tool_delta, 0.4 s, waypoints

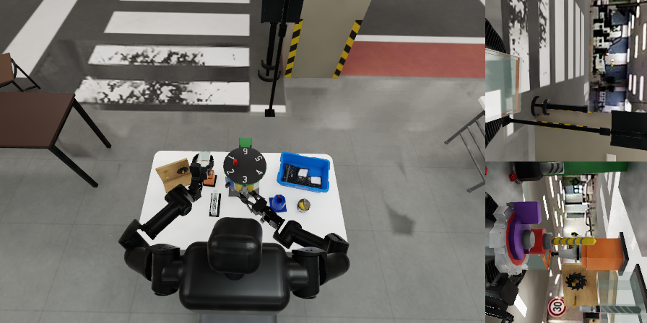R 18 1271 557, -69 0 72, -72 -1 -69, 32. L -194 1191 731, 12 18 98, 99 -1 -12, 62. Camera 1473, 1 86 51, 100 -1 0

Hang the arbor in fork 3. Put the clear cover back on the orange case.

R500488512500500500487 L457500509501500500493
